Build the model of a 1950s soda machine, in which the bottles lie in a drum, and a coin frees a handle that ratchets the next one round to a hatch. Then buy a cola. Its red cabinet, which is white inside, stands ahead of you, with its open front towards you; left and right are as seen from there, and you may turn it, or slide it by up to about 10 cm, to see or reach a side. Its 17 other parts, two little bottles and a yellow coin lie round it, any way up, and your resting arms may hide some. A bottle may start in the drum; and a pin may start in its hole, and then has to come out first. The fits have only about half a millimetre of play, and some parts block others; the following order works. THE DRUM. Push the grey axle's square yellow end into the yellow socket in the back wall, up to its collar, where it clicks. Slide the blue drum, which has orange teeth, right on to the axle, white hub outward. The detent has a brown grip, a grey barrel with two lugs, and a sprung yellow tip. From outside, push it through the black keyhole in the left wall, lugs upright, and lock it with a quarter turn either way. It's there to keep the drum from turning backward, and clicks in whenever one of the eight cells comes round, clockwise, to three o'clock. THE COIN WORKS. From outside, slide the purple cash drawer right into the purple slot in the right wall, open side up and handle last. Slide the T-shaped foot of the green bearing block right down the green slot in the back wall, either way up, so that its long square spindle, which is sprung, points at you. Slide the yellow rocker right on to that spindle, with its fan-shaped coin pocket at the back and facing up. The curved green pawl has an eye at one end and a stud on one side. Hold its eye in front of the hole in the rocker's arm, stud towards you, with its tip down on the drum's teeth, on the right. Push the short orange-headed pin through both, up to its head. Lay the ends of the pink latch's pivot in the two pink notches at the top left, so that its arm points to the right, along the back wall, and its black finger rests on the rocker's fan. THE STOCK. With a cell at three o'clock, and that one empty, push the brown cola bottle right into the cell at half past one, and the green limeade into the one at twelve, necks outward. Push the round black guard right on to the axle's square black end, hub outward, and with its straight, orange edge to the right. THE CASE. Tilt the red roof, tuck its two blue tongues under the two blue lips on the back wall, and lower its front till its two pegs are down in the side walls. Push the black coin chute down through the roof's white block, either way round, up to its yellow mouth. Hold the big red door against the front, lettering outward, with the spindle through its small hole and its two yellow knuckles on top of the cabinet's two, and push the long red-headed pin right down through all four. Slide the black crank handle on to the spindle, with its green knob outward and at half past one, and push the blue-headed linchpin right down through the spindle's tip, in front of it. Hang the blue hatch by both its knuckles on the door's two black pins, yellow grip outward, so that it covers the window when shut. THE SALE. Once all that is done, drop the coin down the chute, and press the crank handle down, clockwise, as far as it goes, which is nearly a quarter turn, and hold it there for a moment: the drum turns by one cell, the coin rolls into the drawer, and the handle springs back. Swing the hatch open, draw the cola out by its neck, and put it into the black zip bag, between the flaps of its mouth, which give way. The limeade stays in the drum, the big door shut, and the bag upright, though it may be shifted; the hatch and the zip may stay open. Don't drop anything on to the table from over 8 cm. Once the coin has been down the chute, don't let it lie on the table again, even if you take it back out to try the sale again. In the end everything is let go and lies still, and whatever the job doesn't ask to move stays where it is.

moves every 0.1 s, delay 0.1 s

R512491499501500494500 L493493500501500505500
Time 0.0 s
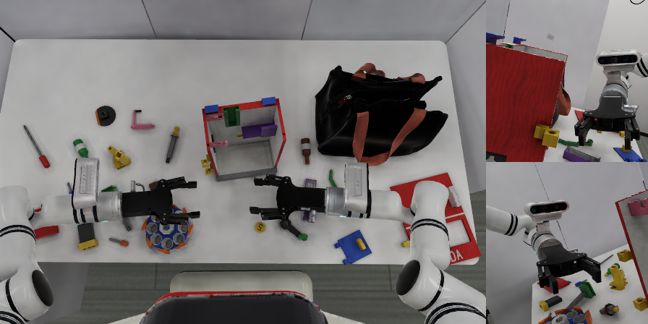C575 R504686282402518510515529595060e566637238 L474681280598519511515478404060e417635236

R523482498503500488500 L486486500502500509500
R523481496505499488500 L486487497503500509500
R524486495505498486500 L482490497502501512500
R530488497504499483500e514501484 L477491498503501515500
R520493498503499489500e517500486 L484495498503501510500e486497487
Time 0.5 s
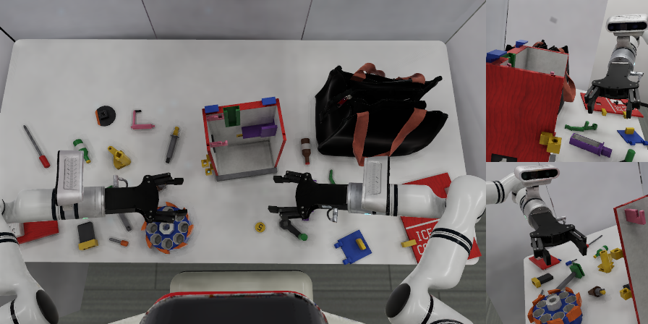C575 R514679282407534511519522596060e563640230 L468676280594532511517483403060e418638229

R523494498504499489500 L482497497502501511500e481495487
R531492498503499484500 L474493500502500515500
R523493498503499488500 L480493501503500511500
R523493498503498488500e525493494 L481494499502502512500
R530491497503498485500e534489494 L475493499502502516500e478489497
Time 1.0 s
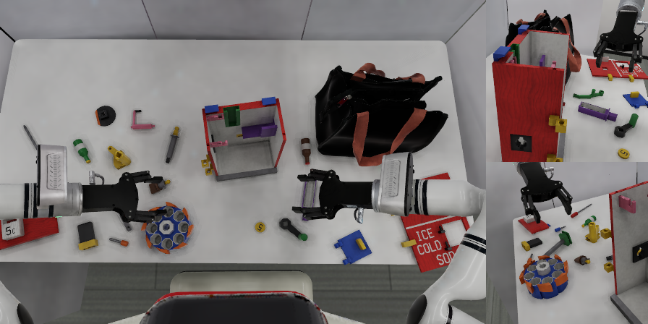C575 R526674281417555511521512597060e571639226 L458672280584553511519492402060e411635225

R525493500503498488500 L481495500503502512500e479489495
R525494499502498488500 L480494499502501512500
R530490497502497484500 L474492499502502516500
R523493498503497488500e526486499 L480494500502502512500
R524493499503497488500e530482498 L480495501502502512500e480485502
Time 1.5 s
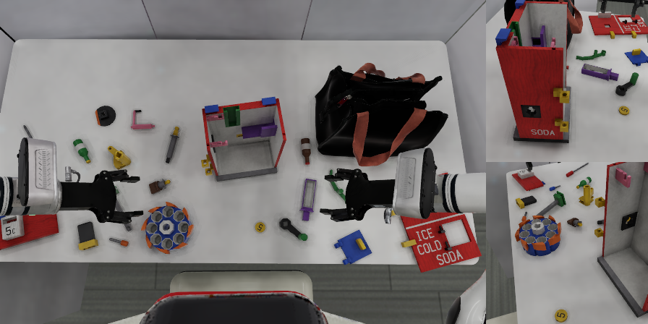C575 R539670280432572511519503598060e583634226 L447668279569571511516499401060e402630225

R533491498502497484500 L474493500502503516500e475479503
R524492499502498488500 L480493501502502511500
R523492498501497488500 L481493500501503512500
R531490497501496484500e530472505 L476491499501504516500
R523492500502497488500e529473500 L480493502502503512500e481478504
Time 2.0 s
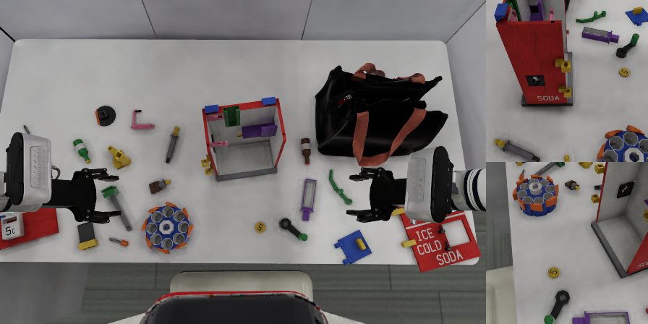C575 R552666279449585510515497599060e593627228 L437665279552585510512504401060e394623227

R525491499501497488500 L479493501501502512500e480474503
R530490497500496485500 L475491499500503515500
R523491499501496488500 L481492501501503512500
R520493499501497490500e518473500 L484494501501503510500
R520493498500498490500e520469499 L483495500500503511500e487476504
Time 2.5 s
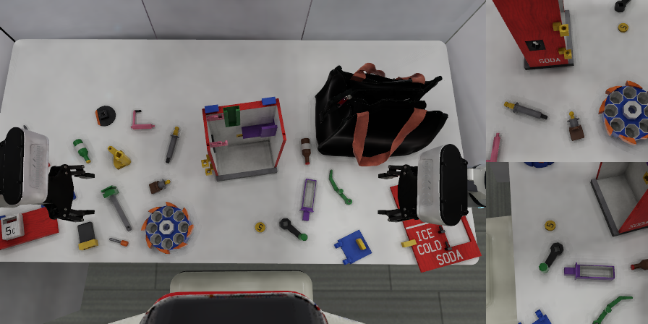C575 R563662279467594509508493599060e603615231 L427662279533594509506508400060e387612230

R522492500501498489500 L483494501500502510500e486473503
R517494500501497491500 L486493501501502508500
R510497499500498495500 L492496501501501505500
R508497499499499496500e509482498 L494498500500501504500
R508497499500499496500e510479498 L493498500499501504500e494485501
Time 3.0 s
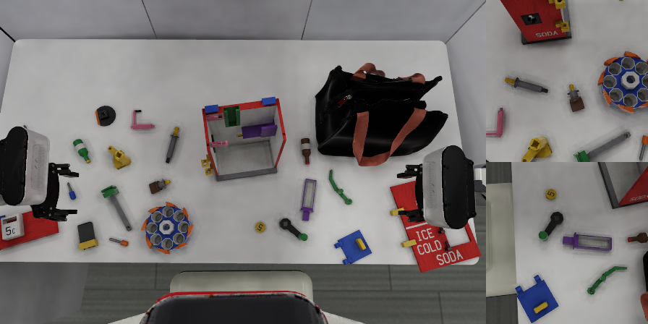C575 R571660278479597509504492600060e608607231 L421659279521597509502509400060e383605232

R509496501501499496500 L493498501500501504500e493482501
R508498499500499496500 L494497501500501504500
R506498499499499497500 L495497500500501503500
R507498499500499497500 L496497500500501503500
R507498500500499497500e505486499 L495498499500501503500
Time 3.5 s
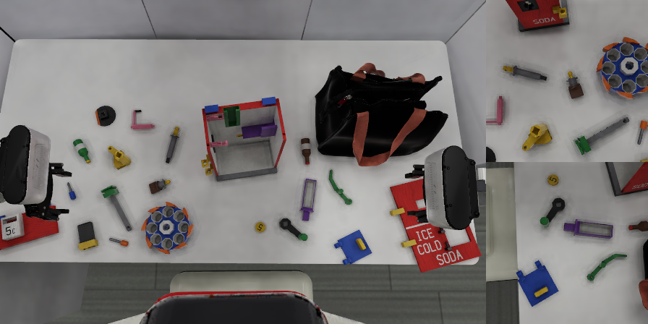C575 R574658278485599508502492600060e611600231 L418659279514599508500508400060e381599233

R505498499e505485498 L497498500e497490500
R503498500 L498499500e497491499
hold
hold
hold
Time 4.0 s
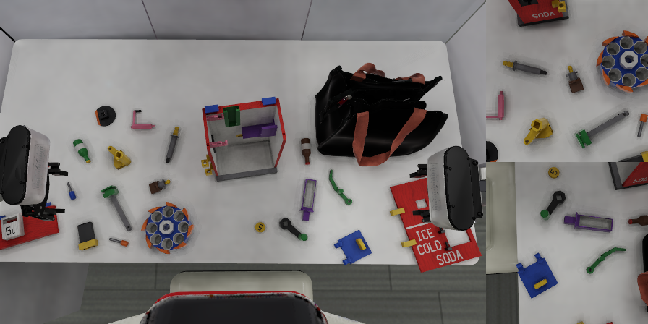C575 R576658278488599508501492600060e613597231 L416658280512599508499508400060e380597233

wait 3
L508510504501492500495
L516520508501484499495
L521524511502483498492
L521523512502482498494
L522523512502482498491
L522523512502483498494
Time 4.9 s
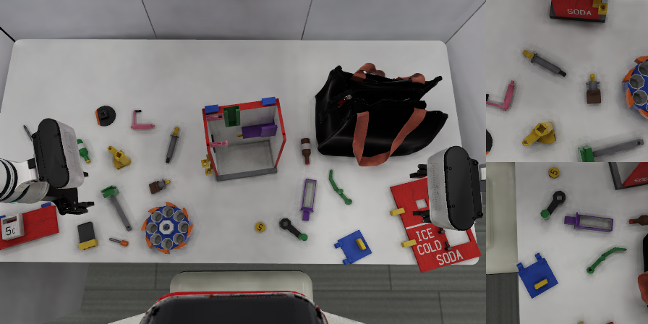C575 R576658278488599508501492600060e613597231 L424668283511599512529509405049e384605235

L522523512503483498491
L522523512503483498494
L522524512502483497491
L522524512502482497494
L522523511502482497491
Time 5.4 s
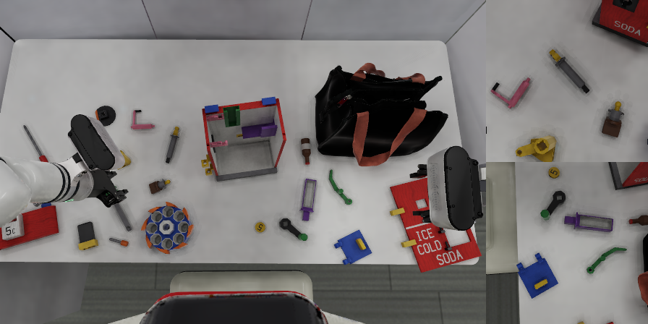C575 R576658278488599508501492600060e613597231 L435680288510598519560509420036e393617237

L523523511502483496494
L522523511503482496500
L522524510502482496500
L522524510502482496500
L521522510502483496500e529522492
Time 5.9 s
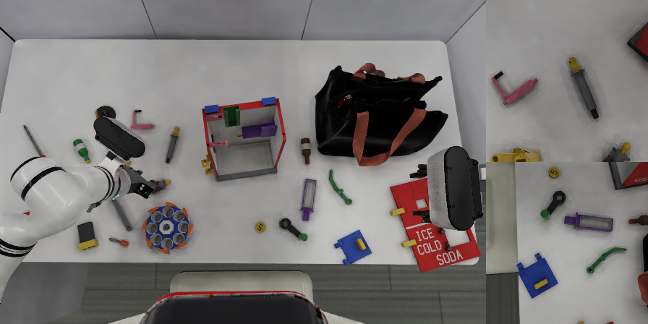C575 R576658278488599508501492600060e613597231 L445692293509596525583507445029e404628236

L514514506502490497500e520514493
L512512505501491498500
L509512506501490498500
L511512505501492498500
L509509505502493498500
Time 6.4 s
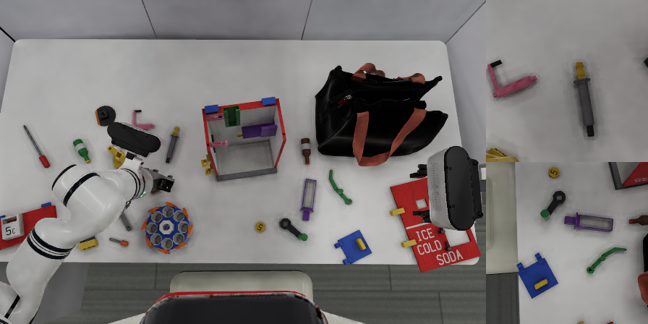C575 R576658278488599508501492600060e613597231 L452700296508595529593503463029e413634233

L505506503501496499500e498498503
L503505503500496499500e495496506
L502504504501497500500
L504504503501497500500
L504504503501497499500
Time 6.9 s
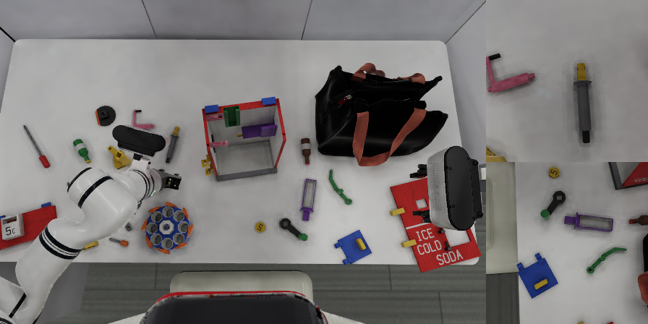C575 R576658278488599508501492600060e613597231 L455703298508595531596501471029e414634234

L503504503501496499500e496496506
L503504503501496499500e494495508
L501503504
L501501503
hold
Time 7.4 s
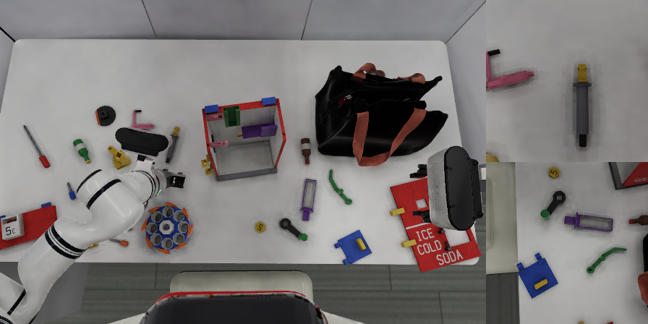C575 R576658278488599508501492600060e613597231 L457705298508594532597500476029e413634235

hold
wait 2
L496504514
L491508526
L492506526
L494505521
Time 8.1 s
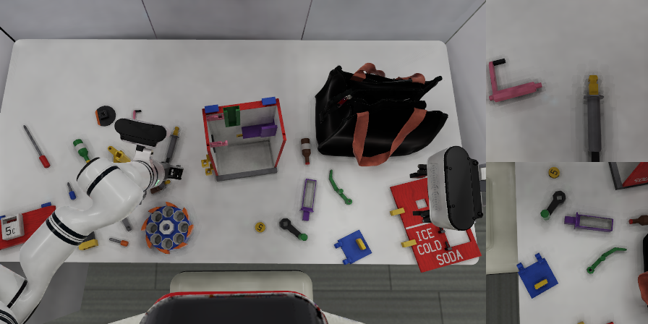C575 R576658278488599508501492600060e613597231 L454708305507594532597500476029e414633238

L496506518
L496506517501499500500
L498505513
L500505509
L501506506
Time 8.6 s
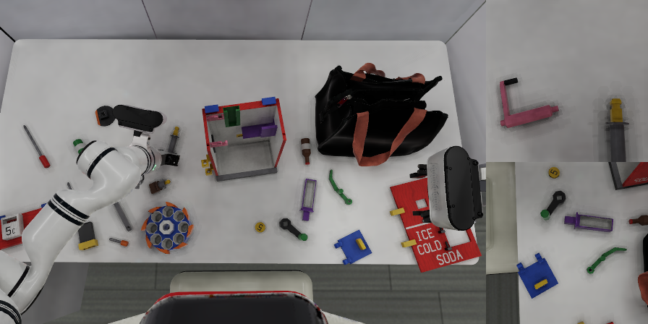C575 R576658278488599508501492600060e613597231 L452711313507594533597501477029e415631243

L502506504
L502505503e498496505
L502504503e498496505
L500504503
L500503502500500500490
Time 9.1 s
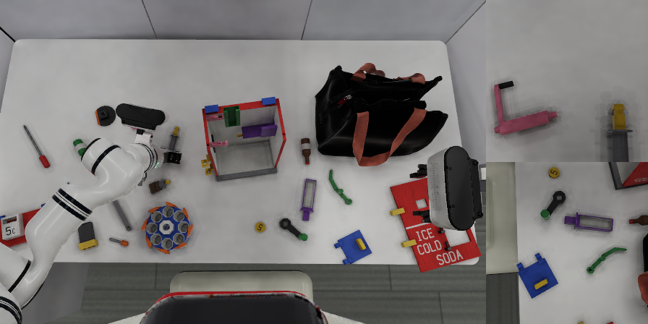C575 R576658278488599508501492600060e613597231 L452714314507594533597500477029e415630245

L501501500500500500490
L501500500500500500494
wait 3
L500501500
L500502500
L500502500500500500480
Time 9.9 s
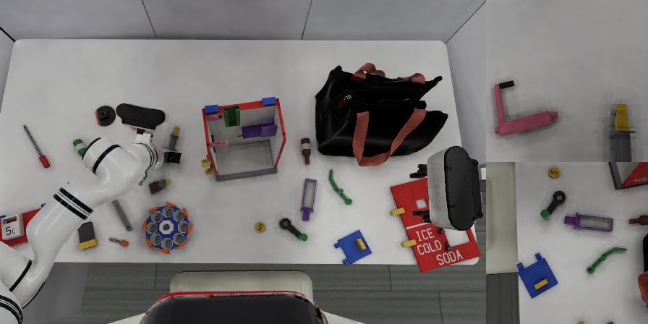C575 R576658278488599508501492600060e613597231 L452715315507594533597500477020e416630245

L500501500500500500480
L500500500500500500487
L500500500500500500487
L500500500500500500487
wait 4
R490510505502506502500 L500496500
R480520511504511504500 L500491500
R477521510503509505500 L499490501
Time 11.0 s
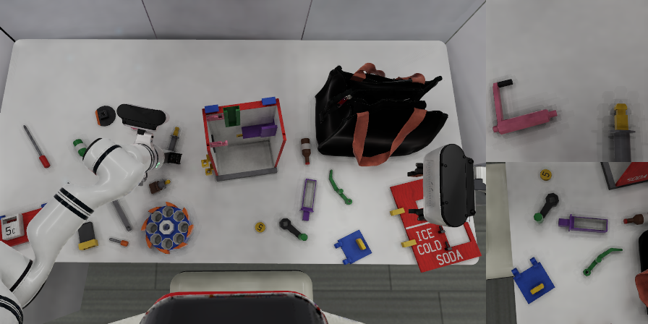C575 R574660279487599511507490599060e612599230 L453714314507594532597500477013e416630245

R477521511503510506500 L500489502499495497490
R476523513504512506500 L502487503498490495490
R477521511504510506500 L503487503498490495490
R477521511504509506500 L503491503498491494490
R476523512503511506500 L503494503498490493490
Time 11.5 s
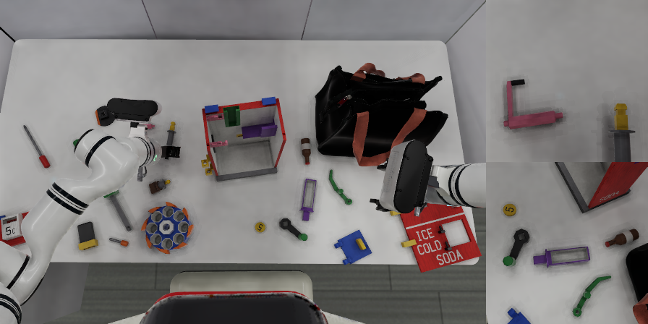C575 R563671285481596520528486595060e607611228 L453709315509595531599494489013e416629246

R477520510503510506500 L502496502498490494490
R476520511503510507500 L503496501497490494490
R475523513503511508500 L504495501497489494490
R477521511503510507500 L504494502497491494490
R477520511503511507500 L504493502497491494490
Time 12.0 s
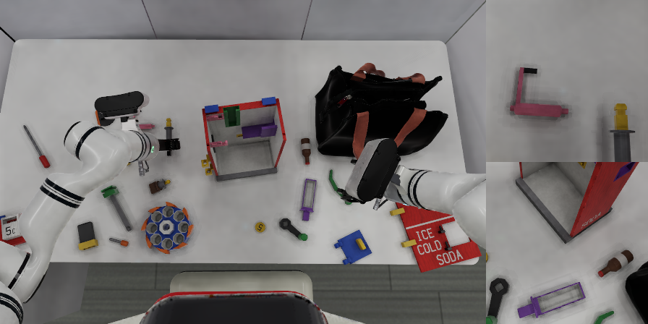C575 R552682292475592529547485587060e599622224 L454706317513595530598484508013e416629247

R475522512503512508500 L504492502497489493490
R477521511502510508500 L503493501497491494490
R477521511502510508500 L505492499496491493490e497495505
R476522513502511508500e468521487 L505489499495489492490e496495505
R477520510502509508500e470518489 L502490501496491494490
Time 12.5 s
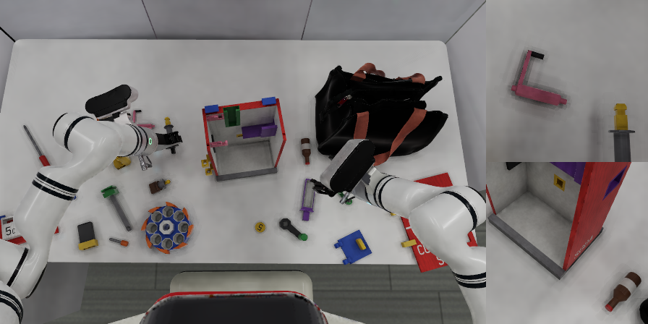C575 R542693298470587539564488576060e588632219 L456703317519594526593473526013e416629248

R482515508501507506500 L504489499495491494490
R487512506501506505500 L507486496494490492490
R492506504501503503500 L510481492492490490490
R497502500 L512479487490490490490
Re507497503 L514478481488494491490
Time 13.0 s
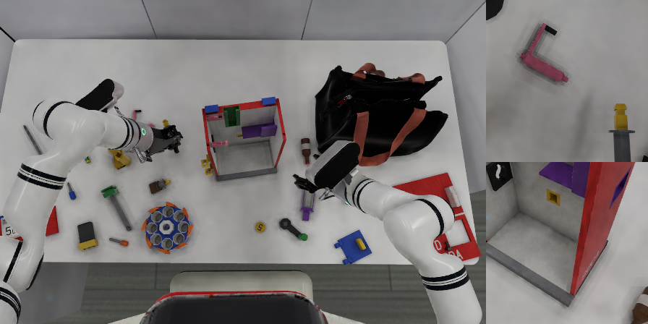C575 R535699301467584543572493569060e579637215 L459696314528594519582466546013e416627250

Re508496503 L516478476488497491490
R501499502 L512483480491498494490
R500499502 L510486477491501495490
L511485472490503495490
L511484471489503496490
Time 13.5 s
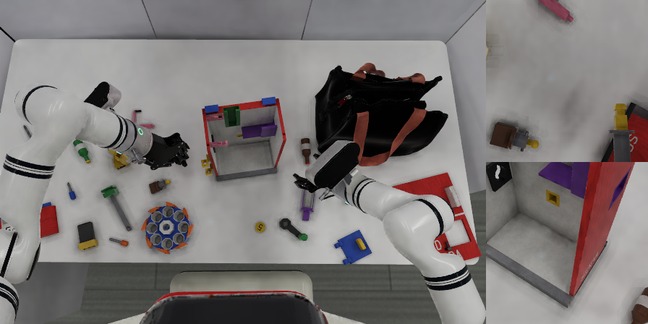C575 R535699301467584544572493569060e581636215 L466687302539592503576466556013e416625252

L512486471490505497490
L513488472492507497490
L515491472493509497490
L517493472494511497490
Re506497502 L519496474495513498490
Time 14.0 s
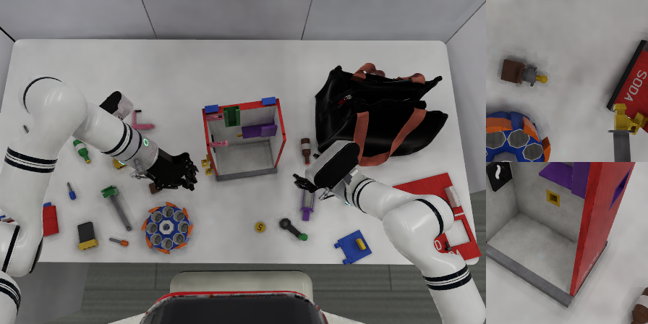C575 R535699301467584544572493569060e581636216 L471682289542589486580471553013e417624255

Re506497503 L520499476496514499490
L523501477497515500490
L524502476498517500490
L524504480501518501490
L524507484502518503490
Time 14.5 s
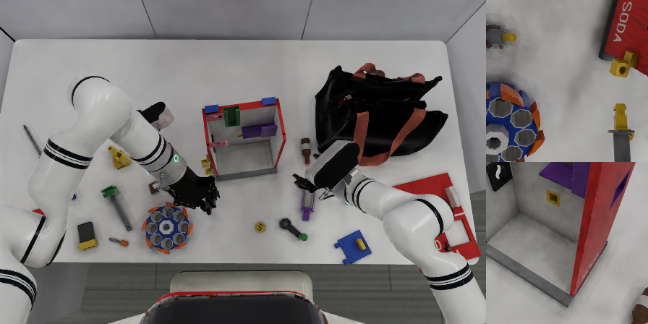C575 R535699301467584544572493569060e583636216 L482682276536588469592473529013e426623259

L523513495506517506490e522489514
L522517505510515507490e523488514
L521518515513510508490
L518520522516507509490
L514518525516503509490
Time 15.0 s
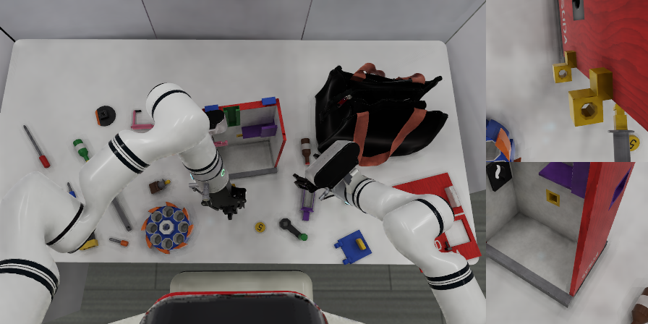C575 R535699301467584544572493569060e583636216 L492691277517596476599483503013e438619264

L511515526516499508490
L509512528517497508490e513491506
L508509527516496507490e512489507
L505503519510498504490
L503501517509497503490
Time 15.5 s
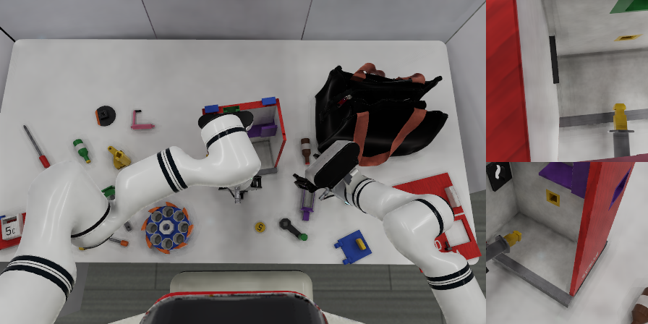C575 R535699301467584544572493569060e583635216 L497697289503600502600497504013e446616266

L504501516510495502490
L504501515509496502490e505492504
L503500508505499501490e503489507
L502498509504499501490
L502498509505497501490
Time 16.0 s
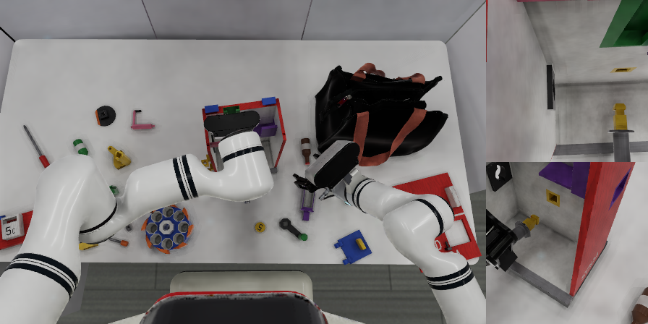C575 R535699301467584544572493569060e583635216 L498698295499599515600499510013e449614267

L502499508505498501490
L502499507504499501490
L503499507504498500490e503490506
L503499507504498500490e503488507
L502498507504499501490
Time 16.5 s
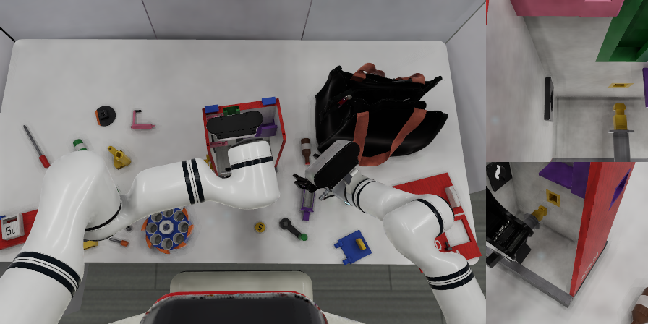C575 R535699301467584544572493569060e583635216 L499698299497597523599500514013e451612268

L501499505
hold
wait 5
L499500502
L498500503502500501490
L498500505
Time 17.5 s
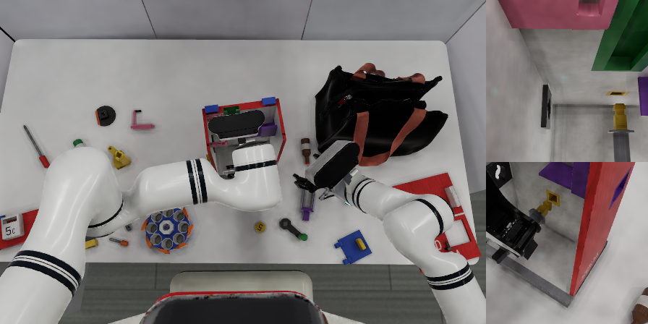C575 R535699301467584544572493569060e583635216 L499698301496597526599500515013e452610269

L499500505
L500500503e500490506
L501500502e500488506
L500499503
L499499502
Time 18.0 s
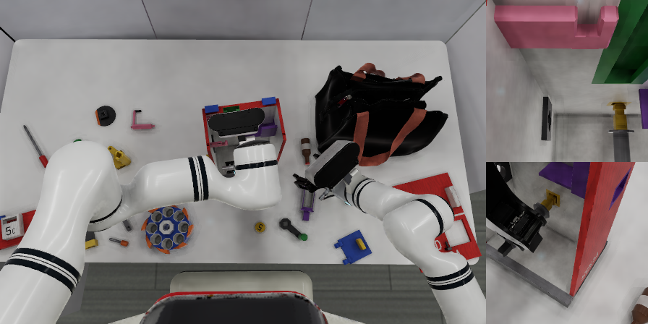C575 R535699301467584544572493569060e583635216 L499698303495596527599501514013e452607270

L499500501
L499500503
L499500505
L499499506e501490504
L500499503e501490505
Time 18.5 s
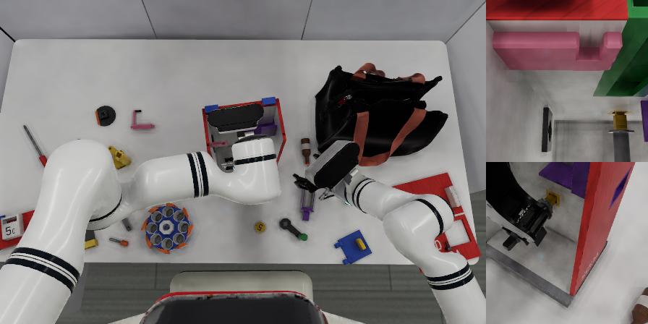C575 R535699301467584544572493569060e583635216 L499698305495596527599501514013e452607270

L500499504
L500500505
L499499506
L500499504
L500500500
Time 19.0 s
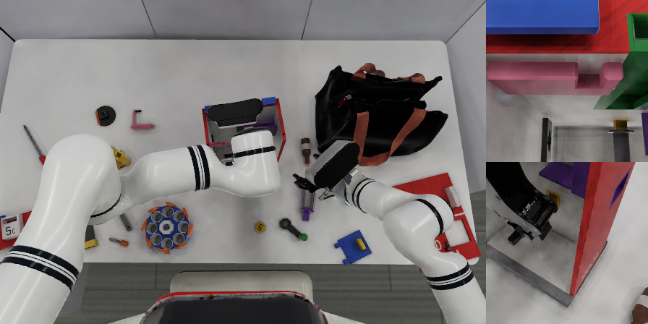C575 R535699301467584544572493569060e583635216 L498698307495596527599501514013e453604271

L500500500
hold
hold
hold
L499500503
L499500505499501500490
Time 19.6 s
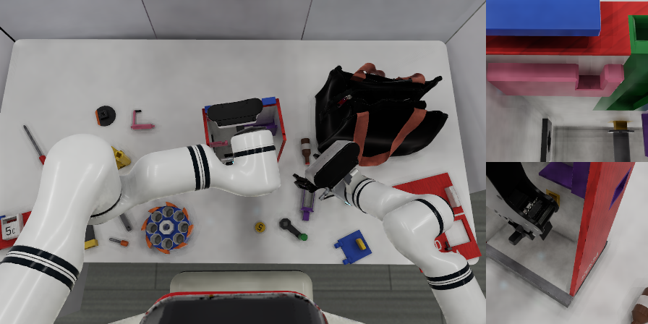C575 R535699301467584544572493569060e583635216 L498698307495596527599501514013e453604271

L499500506
L499500505
L499500504
L499500505
L499500505e501493503
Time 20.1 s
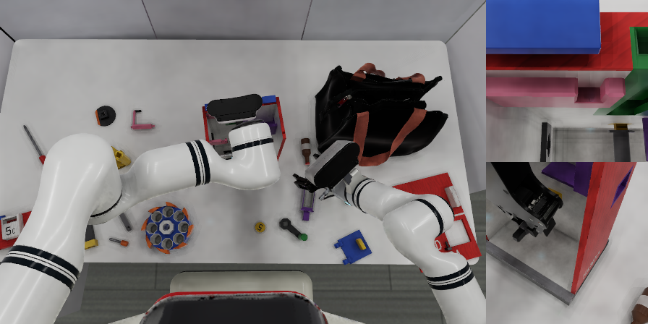C575 R535699301467584544572493569060e583635216 L498698308496597526599501513013e453604272

L499500503e501492503
L499499503
L499499503
L499499503
L499499503
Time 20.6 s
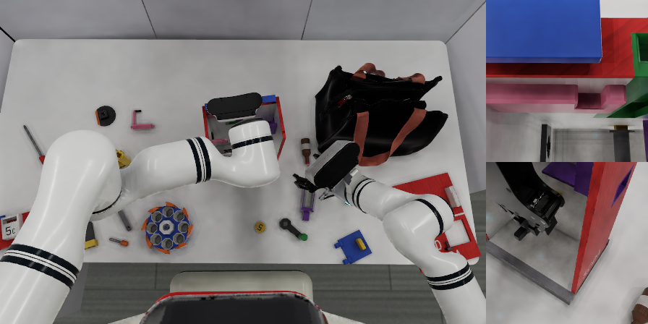C575 R535699301467584544572493569060e583635216 L498698309496597525599501513013e454602272

L499499503
L499499503
L499499503
L499499503
L499498501499500500490
L500497499496500501490
L500497501497499501490
L500498502
L500499503
L500499504
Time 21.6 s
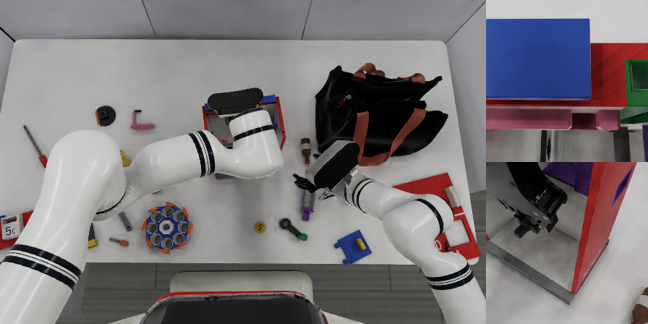C575 R535699301467584544572493569060e583635216 L498697309495597522599502513013e456601272

L500499503
L499499503
L499499504e500494502
L499499504e501493502
L500499504
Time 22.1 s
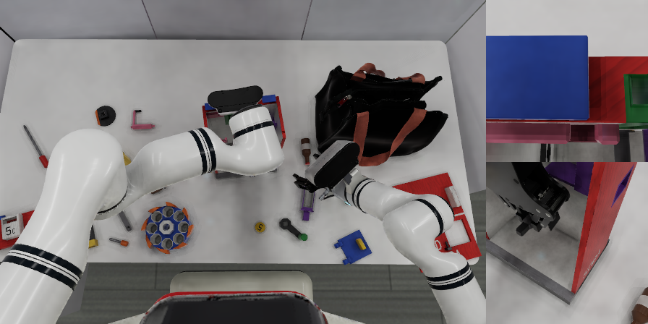C575 R535699301467584544572493569060e583635216 L498697310495597522599503513013e456600272

L500499504
L499499503
L499499502
L499499502
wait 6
L500500500500500500514
L500500500500500500514
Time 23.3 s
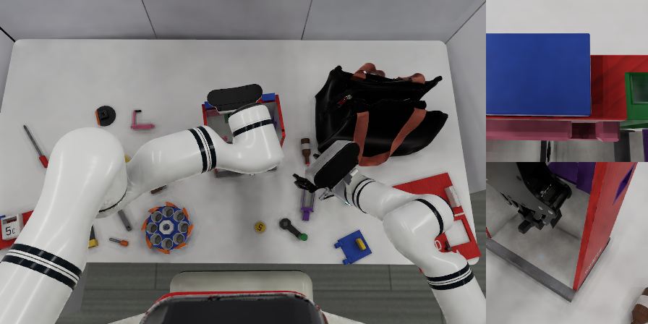C575 R535699301467584544572493569060e583635216 L498697311495597522599502513014e456599272

L500500500500500500511
L502502496
L502502496
L502501497
L501501498
